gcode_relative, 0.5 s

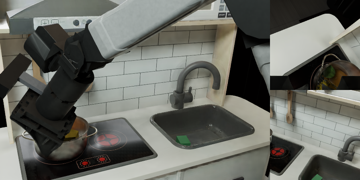R 409 271 45, 45 41 -79, 83 -51 22, 29. Camera -120 342 384, 83 -40 -38, -42 -91 4

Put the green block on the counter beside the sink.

G91 G1 X-47.3 Y-54.5 Z51.4 A0.5 B1.4 C3.1 S30.2
